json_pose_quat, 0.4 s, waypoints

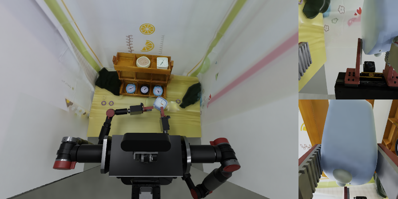R 295 -106 242, 99 14 4, 3 1 -100, 42. L 307 -28 209, 14 -98 -11, -5 -12 99, 69. Camera 28 -3 1267, 32 -1 -95, 0 -100 1
{"right": {"position": [0.295, -0.106, 0.242], "rotation": [0.545, -0.523, 0.456, -0.470], "gripper": 0.042}, "left": {"position": [0.307, -0.028, 0.209], "rotation": [0.662, 0.746, 0.029, 0.068], "gripper": 0.069}}

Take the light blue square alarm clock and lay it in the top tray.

{"right": {"position": [0.294, -0.107, 0.236], "rotation": [0.542, -0.530, 0.458, -0.464], "gripper": 0.022}, "left": {"position": [0.314, -0.026, 0.222], "rotation": [0.677, 0.730, 0.044, 0.079], "gripper": 0.070}}
